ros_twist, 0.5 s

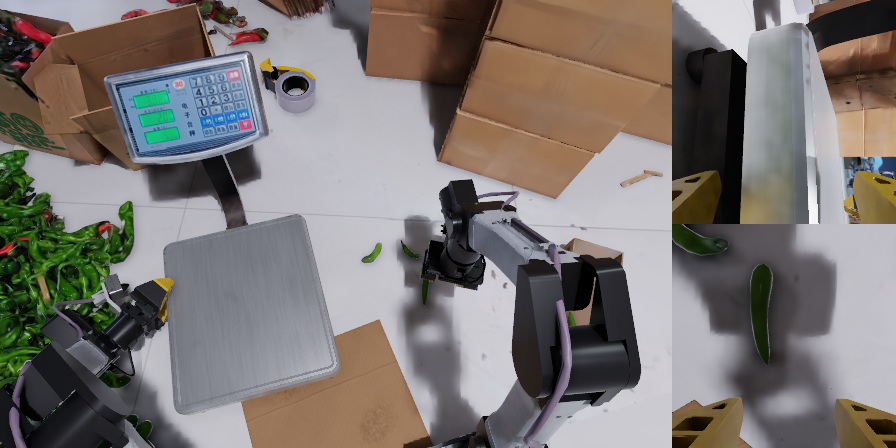R 308 -245 97, -1 2 -100, -50 -87 -1, 47. L 448 295 82, 62 -75 -23, -2 -31 95, 68. Camera 97 23 896, 44 -11 -89, -28 -96 -2

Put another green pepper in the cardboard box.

right_twist: {linear: {x: 0.010, y: 0.019, z: -0.048}, angular: {x: 0.01, y: 0.04, z: -0.03}}
right_gripper: {position: 0.048}
left_twist: {linear: {x: 0.000, y: 0.000, z: 0.000}, angular: {x: 0.00, y: 0.00, z: 0.00}}
left_gripper: {position: 0.068}
